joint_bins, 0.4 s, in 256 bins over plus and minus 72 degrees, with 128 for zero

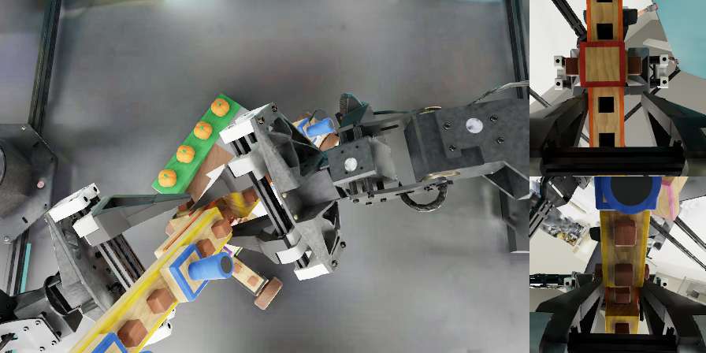R joints 9 -3 6 1 31 144, -95 42 337, -16 82 -54, -75 -46 -47, 31. L joints -44 -5 32 105 77 88, -112 65 359, 46 -88 11, 75 45 48, 50. Camera -167 -22 774, 25 5 -97, 3 -100 -4

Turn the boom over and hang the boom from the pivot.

128 128 128 128 128 128 0 128 128 128 128 128 128 205
